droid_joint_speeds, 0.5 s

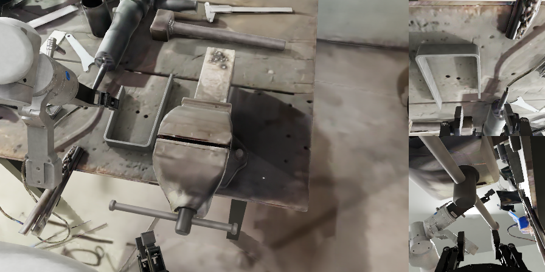R joints -70 22 -18 -124 96 10 47, 179 -67 83, 87 46 20, 0 39 -92, 34. L joints -125 28 123 -121 7 3 -62, 400 91 109, 45 3 -89, -6 100 1, 54. Camera 63 -188 626, 51 12 -85, 20 -98 -2

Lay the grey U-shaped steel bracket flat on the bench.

done
